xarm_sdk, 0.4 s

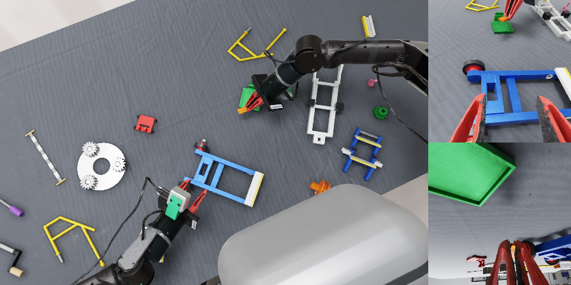R 450 -156 71, -1 54 -84, -100 7 6, 5. L 304 79 115, 46 -78 -43, -82 -55 12, 39. Camera 217 68 923, 21 -10 -97, -44 -90 0
right.set_servo_cartesian([450.4, -156.3, 71.4, 175.8, 32.6, -96.4])
right.set_gripper_position(46)
left.set_servo_cartesian([303.8, 79.2, 115.1, 163.9, -63.6, -41.8])
left.set_gripper_position(373)

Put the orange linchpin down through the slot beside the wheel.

right.set_servo_cartesian([451.2, -135.0, 96.4, 175.8, 35.4, -92.9])
right.set_gripper_position(0)
left.set_servo_cartesian([302.9, 91.1, 136.2, 159.9, -67.0, -39.5])
left.set_gripper_position(434)
